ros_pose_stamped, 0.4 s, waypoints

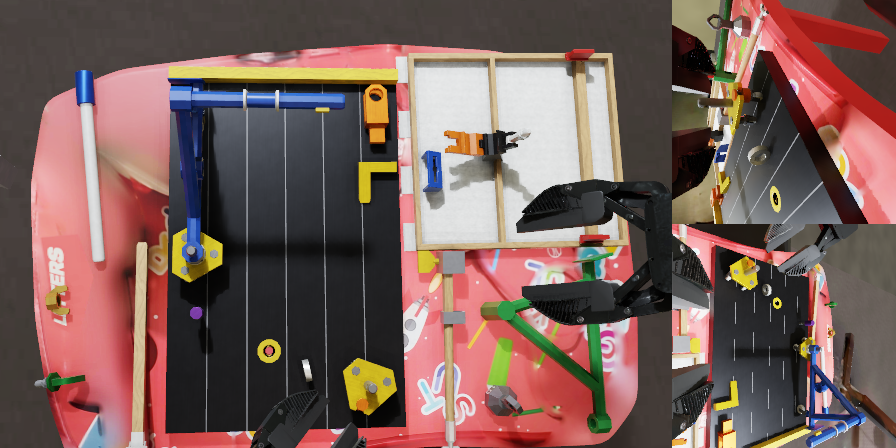R 360 -227 198, -3 76 -65, 100 4 0, 50. L 204 -49 93, 60 -58 -55, 70 72 1, 31. Camera 301 7 858, 14 -8 -99, -1 -100 8
right_pose: {position: {x: 0.3603, y: -0.2266, z: 0.1983}, orientation: {x: -0.629, y: -0.655, z: -0.290, w: 0.301}}
right_gripper: {position: 0.0505}
left_pose: {position: {x: 0.2043, y: -0.0495, z: 0.0933}, orientation: {x: 0.334, y: 0.814, z: -0.175, w: 0.442}}
left_gripper: {position: 0.0309}

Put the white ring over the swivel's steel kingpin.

right_pose: {position: {x: 0.3604, y: -0.2267, z: 0.1983}, orientation: {x: -0.630, y: -0.655, z: -0.290, w: 0.300}}
right_gripper: {position: 0.0499}
left_pose: {position: {x: 0.2326, y: 0.0130, z: 0.0971}, orientation: {x: 0.532, y: 0.734, z: -0.239, w: 0.348}}
left_gripper: {position: 0.0455}
